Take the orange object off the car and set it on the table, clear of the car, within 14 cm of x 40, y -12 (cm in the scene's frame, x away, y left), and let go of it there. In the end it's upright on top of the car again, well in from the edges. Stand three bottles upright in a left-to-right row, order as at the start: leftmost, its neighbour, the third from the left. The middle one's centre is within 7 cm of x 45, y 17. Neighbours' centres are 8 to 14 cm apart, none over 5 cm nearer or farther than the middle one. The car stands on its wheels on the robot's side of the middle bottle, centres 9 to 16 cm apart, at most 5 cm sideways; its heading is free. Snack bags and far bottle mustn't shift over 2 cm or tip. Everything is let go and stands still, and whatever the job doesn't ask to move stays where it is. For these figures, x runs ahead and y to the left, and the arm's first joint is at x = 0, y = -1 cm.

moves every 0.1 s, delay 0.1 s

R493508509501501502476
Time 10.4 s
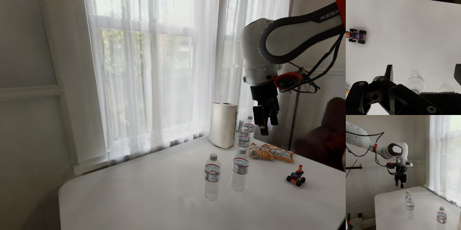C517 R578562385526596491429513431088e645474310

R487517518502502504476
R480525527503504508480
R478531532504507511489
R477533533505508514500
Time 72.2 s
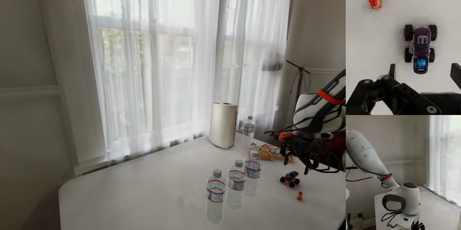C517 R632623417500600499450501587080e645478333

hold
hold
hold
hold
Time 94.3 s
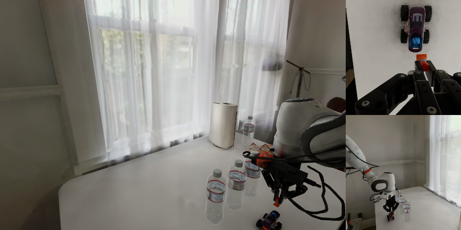C517 R583618367501600500441501581012e644474306

R488493485500504501490
R491495487500504501490
R492498488500504500490
R492500489499503500490
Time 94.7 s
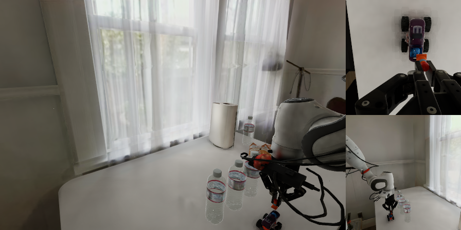C517 R580618365501600500441500581012e644474305

R491502489499503500490
R492502490499503501490
R493502491499504501490
R494502493499504501490
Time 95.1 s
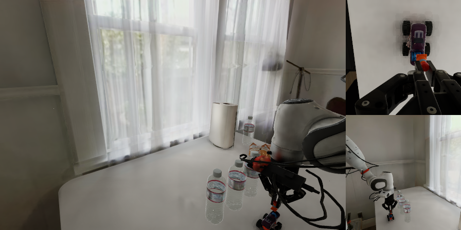C517 R579618363501600500441501581012e644474305

R494501494500504501490
R494501494500503501490
R494500495500503501490
R495500495500503501490
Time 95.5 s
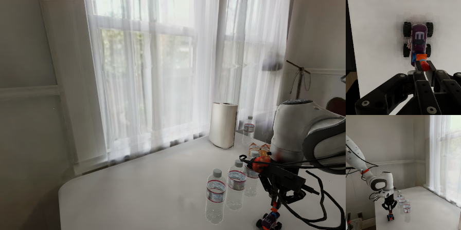C517 R579618363501600500441501581012e643474305

R495500495500503501490
R495500495500503501490
R495500495500503501490
R496500495500503501490
R496500496500503501490
R498500498
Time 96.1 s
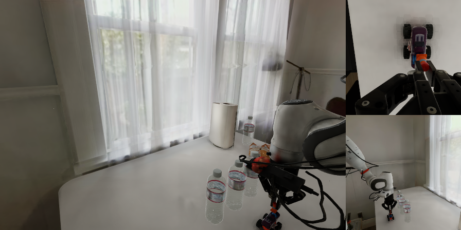C517 R578618362501600500442501582012e643474305

R498500499
R499500499
hold
hold
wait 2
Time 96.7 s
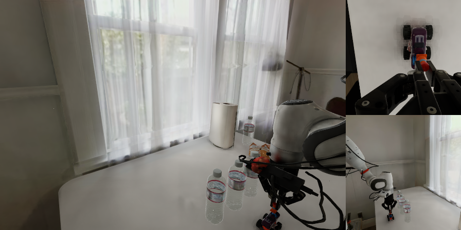C517 R578618362501600500443500582012e643474305

hold
hold
hold
hold
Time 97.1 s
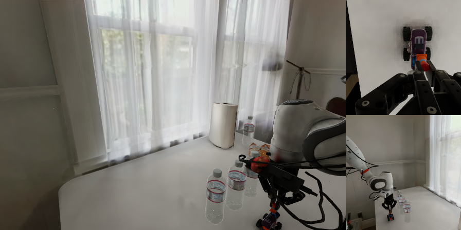C517 R578618362500600500444500583012e643474305

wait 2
R503503501
R504506501
R504506501
R505508501
R504510502
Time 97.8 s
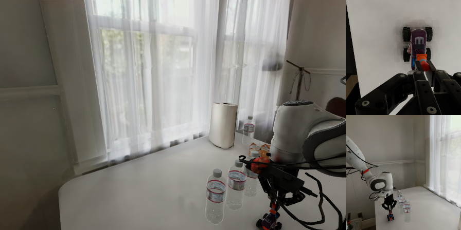C517 R578619362500600500444500583012e642474306

R504509502
R504507502
R503504502
R503502502
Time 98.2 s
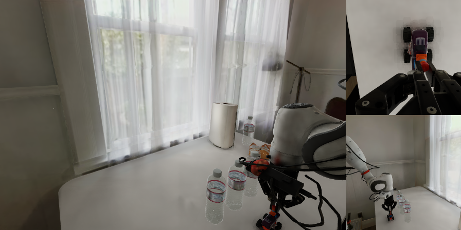C517 R578621362500600500444500583012e641474307

R503501502
R503501502
R503501502
R503501502
R503501501
R502501501
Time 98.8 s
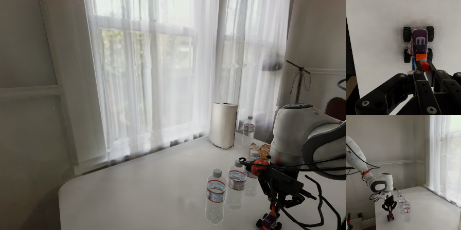C517 R578621362500600500444500583012e641474307

hold
hold
hold
R501500501500499500524
R501500501500500500524
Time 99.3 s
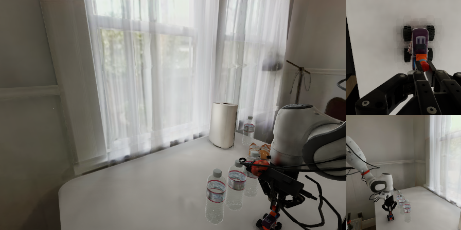C517 R578621362500600500444500583012e641474307

R501500500500500500524
R501500500500500500515
R501500500500500500506
hold
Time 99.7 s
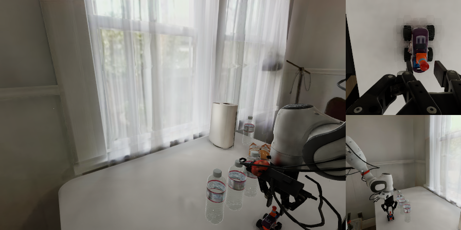C517 R578621362500600500444500583037e641474307

hold
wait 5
R500487501500500500528
R500475501500500500528
R500455500500500500524
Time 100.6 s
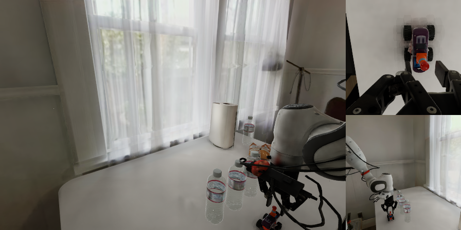C517 R579621362500600500444500583049e643474305

R500438499499500500515
R499434498499499501506
R498437495
R498456492
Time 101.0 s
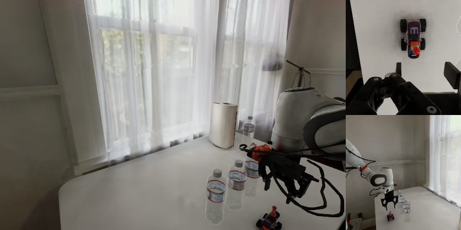C517 R579605365502600502445500583064e649475296

R497473490498498501500
R497487490497498501500
R496493490496499501500
R496495491496499501500
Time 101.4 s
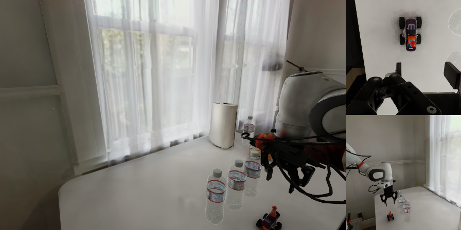C517 R580600364501600503445498583064e654476290

R496495491496499501500
R496495491496499501500
R496495491496499501500
R496495491496499501500
R496495493497499501500
R496495496
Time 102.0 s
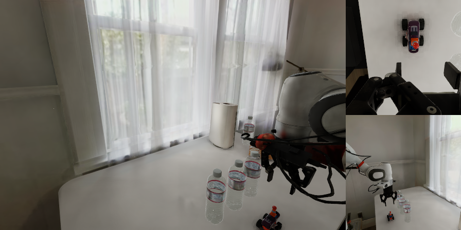C517 R579600363501600501444500583064e654476290

R498496498
R499498499
hold
hold
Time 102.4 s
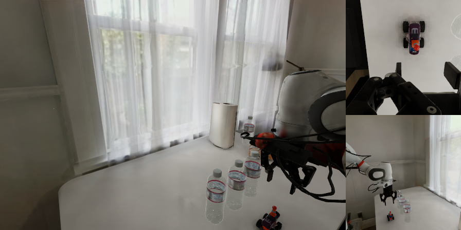C517 R579599362501600500444500583064e655476290

hold
hold
hold
hold
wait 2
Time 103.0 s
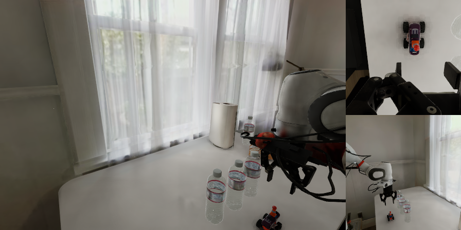C517 R579599362501600500444501583064e655476290

hold
hold
hold
hold
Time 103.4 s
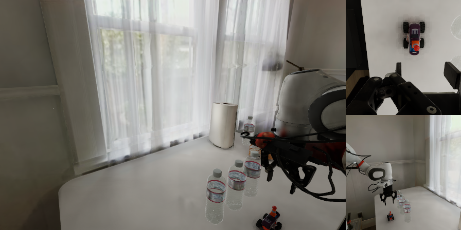C517 R579599362501600500444500583064e655476290

hold
hold
hold
hold
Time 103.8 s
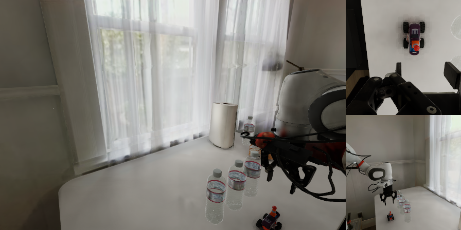C517 R579599362501600500444501583064e655476290

done
